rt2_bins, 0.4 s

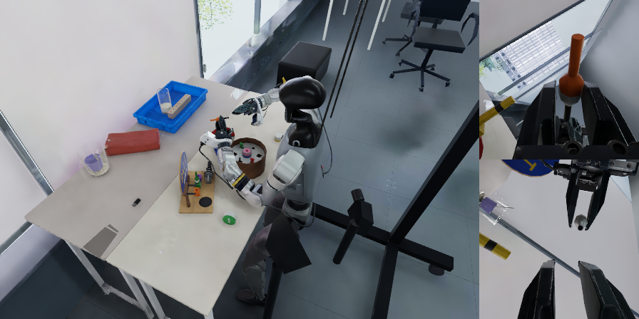R 299 -139 223, 50 86 6, -59 29 76, 18. L 330 -42 244, 51 -75 42, -58 7 81, 17. Camera -102 813 966, 26 -66 -70, -93 -38 1

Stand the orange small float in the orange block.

0 126 129 125 133 164 121 200 119 145 130 164 144 172 255
